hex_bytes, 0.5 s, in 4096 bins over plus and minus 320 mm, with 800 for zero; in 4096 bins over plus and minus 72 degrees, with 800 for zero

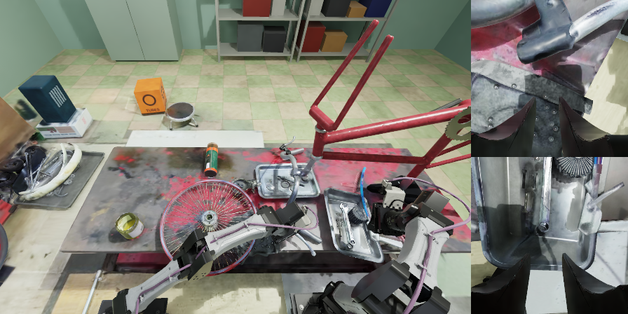R 508 708 282, 3 86 51, 100 1 -8, 32. L 189 843 294, 42 89 17, 37 1 -93, 22. Camera 881, 1 76 65, 100 -1 0

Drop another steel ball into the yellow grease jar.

800800800800800800A527F48028087FD7F9800BEA
